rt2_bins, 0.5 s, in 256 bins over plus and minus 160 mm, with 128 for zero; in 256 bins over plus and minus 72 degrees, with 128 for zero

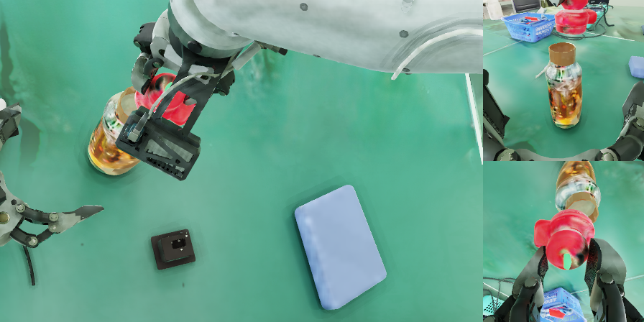R 407 36 236, -1 -1 -100, 49 87 -1, 41. L 348 139 173, 58 -81 12, -81 -58 0, 121. Camera 154 201 852, 25 -35 -90, -10 -94 33

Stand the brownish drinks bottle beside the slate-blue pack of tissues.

0 128 138 126 128 128 131 255 128 128 128 128 128 128 0
